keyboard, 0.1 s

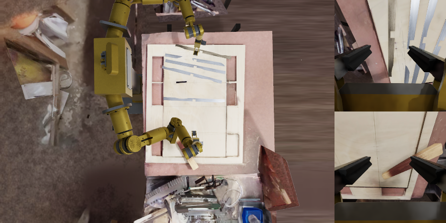R 150 1897 -146, -1 100 0, 2 0 -100, 91. L 186 1944 538, 5 100 -1, -23 0 -97, 91. Camera 2025, -2 100 4, 100 2 0

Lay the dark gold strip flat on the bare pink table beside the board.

L> a3 f16 s1 e1
